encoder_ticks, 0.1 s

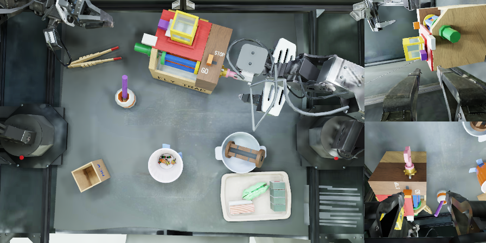R joints -25 -22 18 4 67 -9, 126 -153 269, 13 42 -90, -96 27 -1, 64. L joints 79 14 25 100 -89 42, 298 191 203, -28 -95 -15, 8 13 -99, 21. Camera -8 -1 910, 6 0 -100, 1 -100 0
1761,1797,2252,2098,2812,1946,64,2952,2212,2333,3184,1039,2524,21

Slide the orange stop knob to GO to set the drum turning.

1752,1739,2279,2097,2852,1956,64,2952,2212,2333,3184,1039,2524,21
